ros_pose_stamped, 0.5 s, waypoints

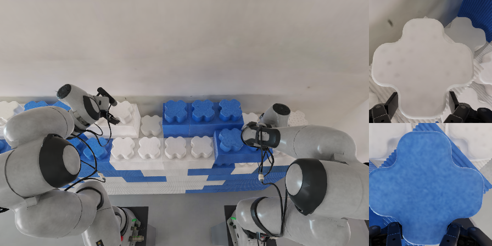R 365 -379 1015, 0 0 -100, -70 -72 0, 57. L 509 377 1073, 24 -25 -94, -70 -71 0, 78. Camera -80 21 2019, 50 -3 -86, -2 -100 2
right_pose: {position: {x: 0.3652, y: -0.3789, z: 1.0151}, orientation: {x: -0.927, y: 0.376, z: -0.002, w: 0.002}}
right_gripper: {position: 0.0567}
left_pose: {position: {x: 0.5087, y: 0.3775, z: 1.0731}, orientation: {x: 0.911, y: -0.374, z: 0.161, w: 0.068}}
left_gripper: {position: 0.0781}

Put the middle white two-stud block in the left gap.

right_pose: {position: {x: 0.3655, y: -0.3795, z: 1.0092}, orientation: {x: -0.927, y: 0.375, z: -0.001, w: 0.003}}
right_gripper: {position: 0.0169}
left_pose: {position: {x: 0.5085, y: 0.3778, z: 1.0730}, orientation: {x: 0.910, y: -0.376, z: 0.161, w: 0.067}}
left_gripper: {position: 0.0378}
